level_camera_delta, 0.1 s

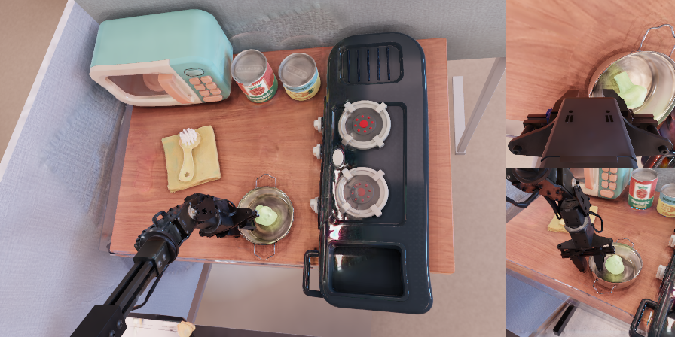R -230 718 120, 21 98 6, 94 -22 28, 23. Camera 741, -27 92 28, 96 28 0

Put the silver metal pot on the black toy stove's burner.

R500501500500500500477
